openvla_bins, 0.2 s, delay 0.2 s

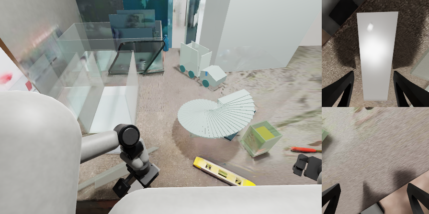R 505 228 535, 24 38 89, 85 37 -39, 89. L -63 272 611, 3 70 71, -74 -47 49, 53. Base. Camera 650, -2 -70 -71

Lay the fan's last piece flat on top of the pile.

128 128 128 128 128 128 253 130 128 130 128 128 128 155 128 128 128
